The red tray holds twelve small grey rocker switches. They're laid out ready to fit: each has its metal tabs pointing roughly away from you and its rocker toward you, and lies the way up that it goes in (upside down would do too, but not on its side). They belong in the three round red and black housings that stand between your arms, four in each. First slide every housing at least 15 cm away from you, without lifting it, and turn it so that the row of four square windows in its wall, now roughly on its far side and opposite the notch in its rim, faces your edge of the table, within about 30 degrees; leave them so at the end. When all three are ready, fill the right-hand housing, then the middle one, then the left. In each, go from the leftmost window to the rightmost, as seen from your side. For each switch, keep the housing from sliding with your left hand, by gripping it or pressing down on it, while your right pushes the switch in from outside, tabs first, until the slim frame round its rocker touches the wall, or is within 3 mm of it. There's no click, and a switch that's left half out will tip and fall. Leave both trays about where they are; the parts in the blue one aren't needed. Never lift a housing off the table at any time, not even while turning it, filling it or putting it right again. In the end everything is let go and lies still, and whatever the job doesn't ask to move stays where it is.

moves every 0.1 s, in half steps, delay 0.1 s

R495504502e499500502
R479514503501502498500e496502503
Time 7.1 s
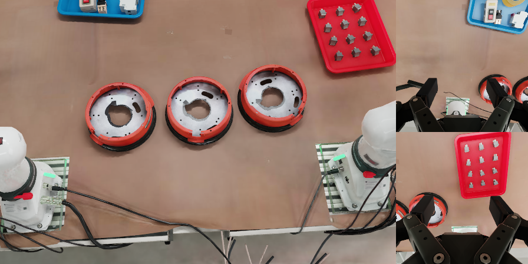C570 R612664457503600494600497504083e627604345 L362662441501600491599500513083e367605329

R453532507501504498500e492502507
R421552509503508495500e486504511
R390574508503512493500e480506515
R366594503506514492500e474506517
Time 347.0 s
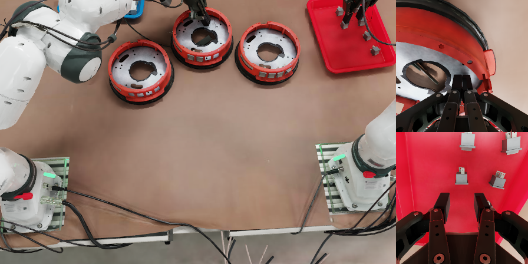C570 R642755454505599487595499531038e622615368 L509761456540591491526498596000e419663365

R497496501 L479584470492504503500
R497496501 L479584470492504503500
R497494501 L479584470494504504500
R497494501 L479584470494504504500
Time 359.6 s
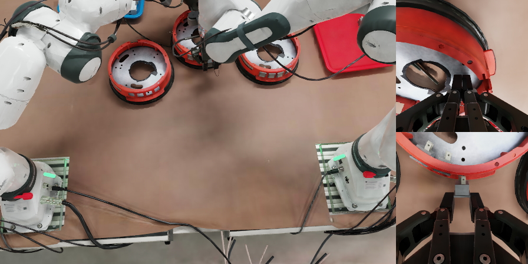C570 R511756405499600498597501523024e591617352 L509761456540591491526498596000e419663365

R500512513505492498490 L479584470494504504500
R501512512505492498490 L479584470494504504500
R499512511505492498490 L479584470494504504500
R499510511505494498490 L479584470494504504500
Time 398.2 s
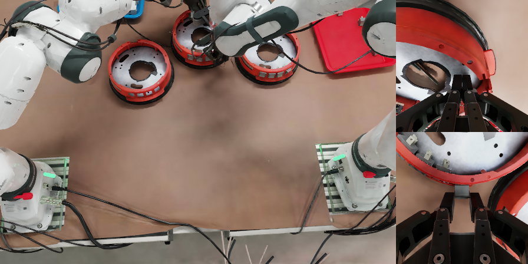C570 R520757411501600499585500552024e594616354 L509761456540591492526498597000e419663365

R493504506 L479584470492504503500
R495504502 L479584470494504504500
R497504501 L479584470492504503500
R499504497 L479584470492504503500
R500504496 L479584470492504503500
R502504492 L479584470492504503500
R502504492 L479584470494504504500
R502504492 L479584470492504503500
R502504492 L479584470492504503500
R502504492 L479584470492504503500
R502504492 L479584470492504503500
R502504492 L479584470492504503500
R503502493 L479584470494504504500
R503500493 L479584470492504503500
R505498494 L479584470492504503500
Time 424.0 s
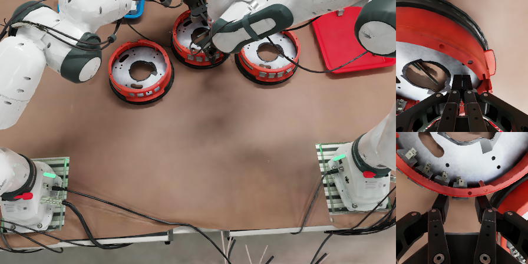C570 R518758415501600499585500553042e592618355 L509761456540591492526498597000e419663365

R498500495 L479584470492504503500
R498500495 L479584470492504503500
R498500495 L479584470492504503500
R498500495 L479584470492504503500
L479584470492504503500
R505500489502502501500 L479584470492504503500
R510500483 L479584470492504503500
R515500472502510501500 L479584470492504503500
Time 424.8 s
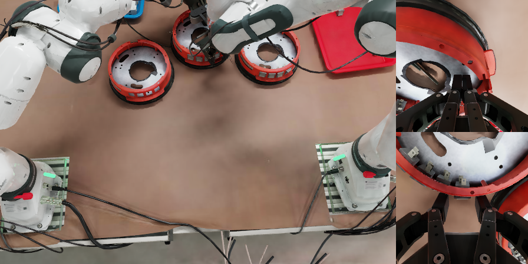C570 R518758414500600499585500553042e592618355 L509761456540591492526498597000e419663365

R520498467502516501500 L479584470492504503500
R518494471502516501500 L479584470492504503500
R516488479502512501500 L479584470492504503500
R516482485502510501500 L479584470492504503500
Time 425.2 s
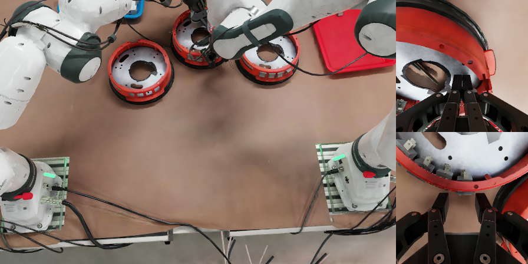C570 R519761411501600499587500550042e592618355 L509761456540591492526498597000e419663365

R515480492502508501500 L479584470492504503500
R514482493502506501500 L479584470492504503500
R514482493502506501460 L479584470492504503500
R512484493502506501460 L479584470492504503500
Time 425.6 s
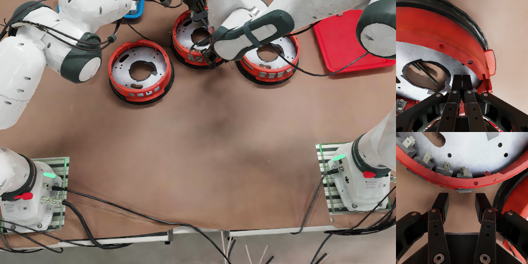C570 R519760411501600500588500548041e593617354 L509761456540591492526498597000e419663365

R510488493500504500460 L479584470492504503500
R504494495500502500475 L479584470492504503500
R501500498500500500489 L479584470492504503500
R498504499 L479584470492504503500
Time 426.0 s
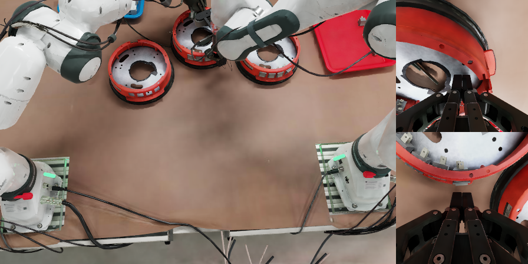C570 R521758410500600500588500547000e594616352 L509761456540591492526498597000e419663365

R497506501 L479584470492504503500
R496504503 L479584470492504503500
R496504503 L479584470492504503500
R496504503 L479584470492504503500
R496504503 L479584470492504503500
R496504503 L479584470492504503500
R494504508 L479584470492504503500
R492504512 L479584470492504503500
R488504516 L479584470492504503500
R485504522 L479584470492504503500
R484506521 L479584470492504503500
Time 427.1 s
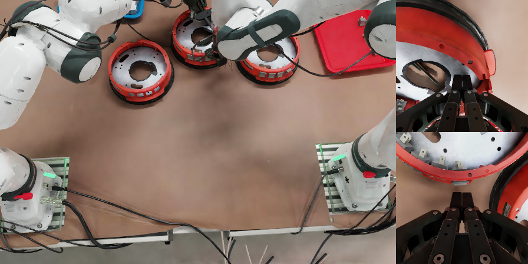C570 R521757411500600501589500546000e594616353 L509761456540591492526498597000e419663365

R486506520 L479584470492504503500
R487508518 L479584470492504503500
R489508515 L479584470492504503500
R490506513 L479584470492504503500
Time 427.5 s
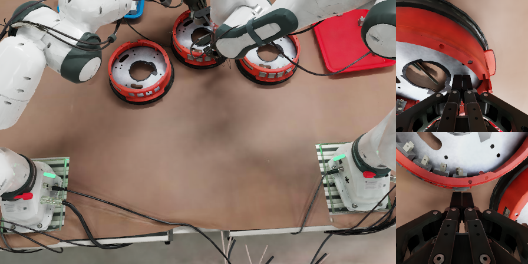C570 R519757413500600501589500546000e594616353 L509761456540591492526498597000e419663365

R493506510 L479584470492504503500
R494504508 L479584470492504503500
R497504507 L479584470492504503500
R497504507 L479584470492504503500
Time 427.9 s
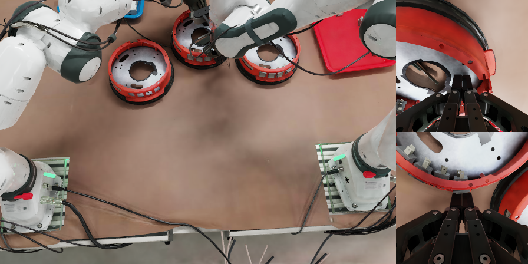C570 R519758413499600501589500546000e593617354 L509761456540591492526498597000e419663365

R497504505 L479584470492504503500
R498504504 L479584470492504503500
R498502504 L479584470492504503500
R498500504 L479584470492504503500
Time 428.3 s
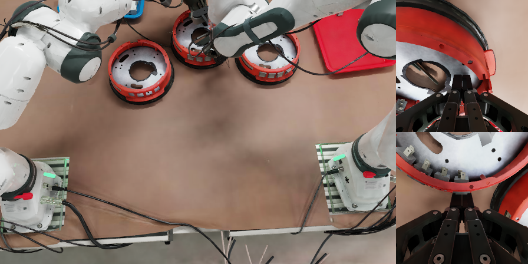C570 R519758413501600500588499547000e592617354 L509761456540591492526498597000e419663365

R498498504 L479584470492504503500
R498498504 L479584470492504503500
R496498503 L479584470492504503500
R496498503 L479584470492504503500
R496498503 L479584470492504503500
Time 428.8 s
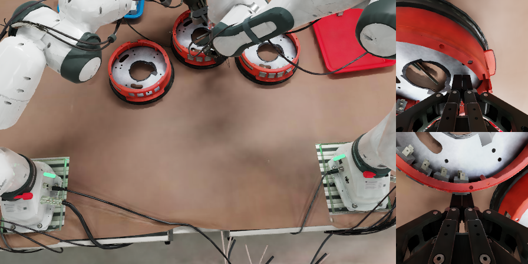C570 R519758413501600500588499547000e592618354 L509761456540591492526498597000e419663365

R496498503 L479584470492504503500
R496498503 L479584470492504503500
R496498503 L479584470492504503500
R496498503 L479584470492504503500
R503496495 L479584470492504503500
R507494486 L479584470492504503500
R510480478499500502514 L479584470492504503500
R513466473499500502509 L479584470492504503500
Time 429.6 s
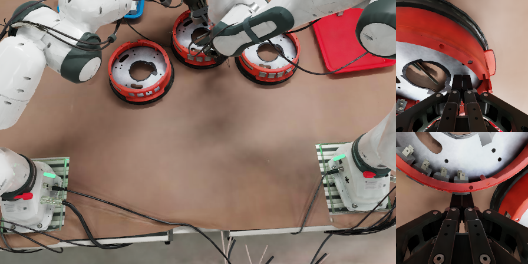C570 R519758413501600500588499547001e593617354 L509761456540591492526498597000e419663365

R515442467499500502524 L479584470492504503500
R519420465500500500512 L479584470492504503500
R521410464500500500527 L479584470492504503500
R528408458500500500515 L479584470492504503500
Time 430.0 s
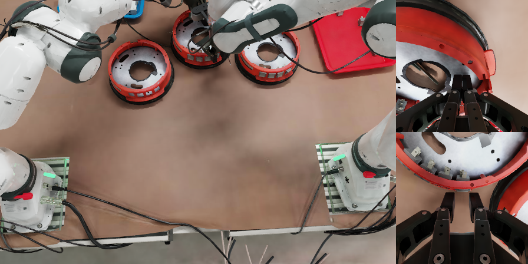C570 R518751414499600500588500547025e595615352 L509761456540591492526498597000e419663365

R529436456499500497513 L479584470492504503500
R531464457 L479584470492504503500
R530488459 L479584470492504503500
R527502462 L479584470492504503500
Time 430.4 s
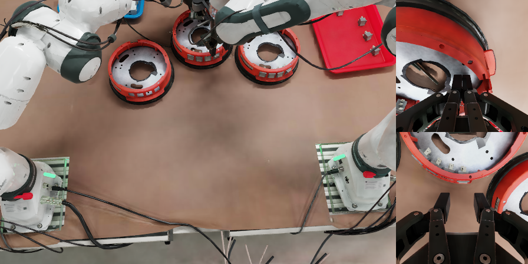C570 R518743413498600501588501547038e599612349 L509761456540591492526498597000e419663365

R526504464 L479584470492504503500
R523502465 L479584470492504503500
R522498468 L479584470492504503500
R516492476 L479584470492504503500
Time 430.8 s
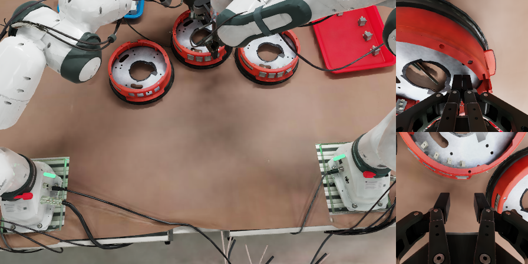C570 R520744410500600500588500547038e600611348 L509761456540591492526498597000e419663365

R509490486 L479584470492504503500
R504492495 L479584470492504503500
L479584470492504503500
R499502506 L479584470492504503500
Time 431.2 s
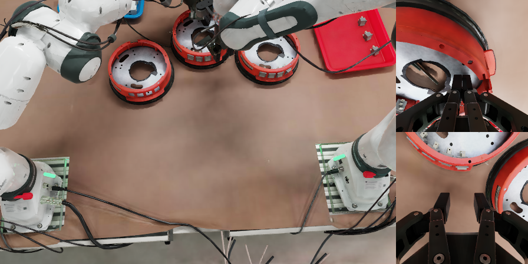C570 R522742407500600500588500547038e602610346 L509761456540591492526498597000e419663365

R499506506 L479584470492504503500
R499506506 L479584470492504503500
R499506506 L479584470492504503500
R497506505 L479584470492504503500
R497506505 L479584470492504503500
R496506505 L479584470492504503500
R496506505 L479584470492504503500
R496506505 L479584470492504503500
R496504505 L479584470492504503500
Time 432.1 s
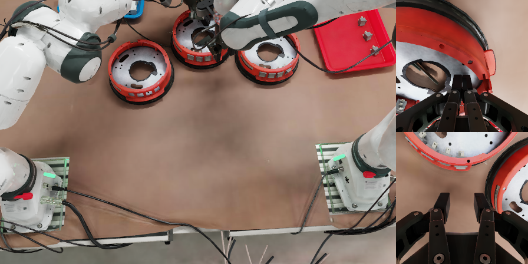C570 R522743407500600500589500547038e602610346 L509761456540591492526498597000e419663365

R495502506 L479584470492504503500
R495500506 L479584470492504503500
R495498506 L479584470492504503500
R497498505 L479584470492504503500
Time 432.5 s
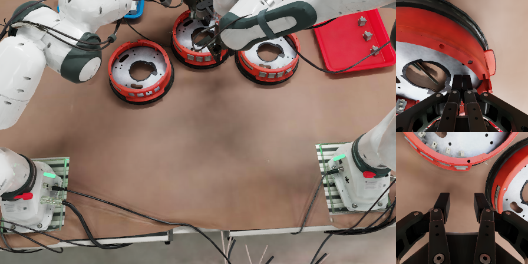C570 R522743408500600500588500547038e601610347 L509761456540591492526498597000e419663365

L479584470492504503500
L479584470492504503500
L479584470492504503500
L479584470492504503500
R525500494 L481560474492504503500
R549502490498504499500 L484536477492504503500
R578502484 L487506481492504503500
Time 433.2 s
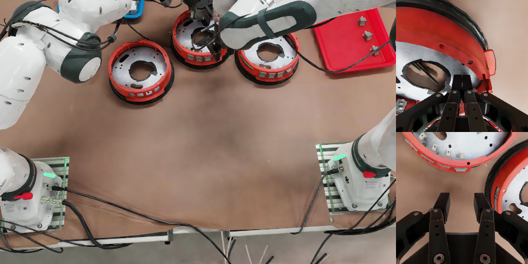C570 R522743409501600500589499546038e602610346 L509761456540591492526498597000e419663365

R600498476497506501500 L490478484492504503500
R608490471 L493450488492504503500
R615484472498504504500 L493422492495504502500
R617480476498504504500 L494400499496504500500
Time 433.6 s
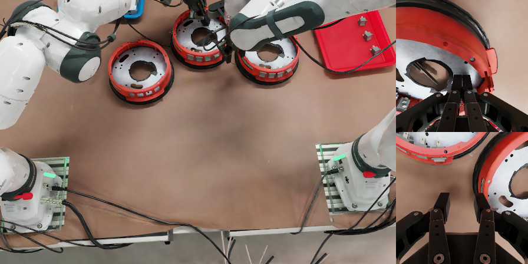C570 R535746408503600498590498543038e606608345 L509757455539592490528499596000e419661365

R615482481 L492394498496504500500
R612484493499502506500 L477414487494508499500
R609486503499502506500 L462438478494512499500
R606488510499502506500 L451460468494516499500
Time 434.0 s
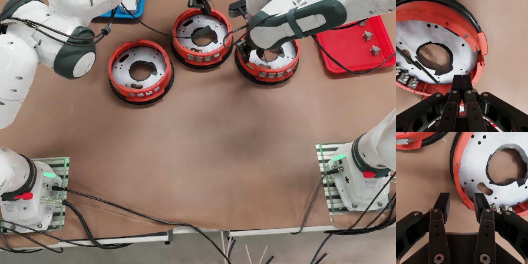C570 R550745408504600497592498539038e613605342 L508743455539592490530498595000e417655364

R600490523498502504500 L432480452492522498500
R594490531498502504500 L416488439493528497500
R589490537 L410490429491532496500
R587490541498502504500 L407488421492532494500
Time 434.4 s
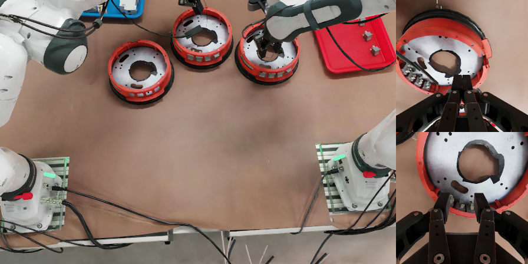C570 R564745414504600495593498536038e618604341 L498743452537592485539499592000e413647362

R587492541 L411486416491532491500
R584492542498502504500 L415484414491532491500
R583492544498502504500 L417484413491532491500
R582492547496502503500 L419482413492532489500
